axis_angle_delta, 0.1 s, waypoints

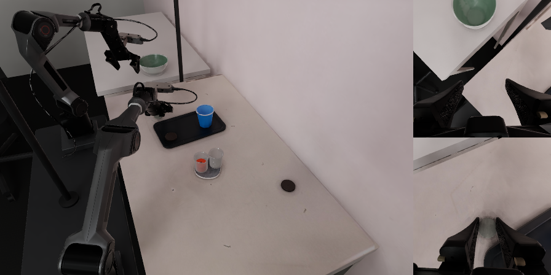R 297 278 22, 27 54 -80, 89 -46 -1, 35. L 230 480 144, 21 24 -95, 76 -65 0, 94. Camera 142 -600 702, 29 67 -69, 92 -39 0

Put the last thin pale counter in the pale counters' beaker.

right position: 1.6 -1.6 7.2; rotation: 0.84 -0.53 0.14 1.7; gripper: 2.2
left position: 0.0 0.0 0.0; rotation: 0.38 -0.47 -0.79 0.5; gripper: 9.4
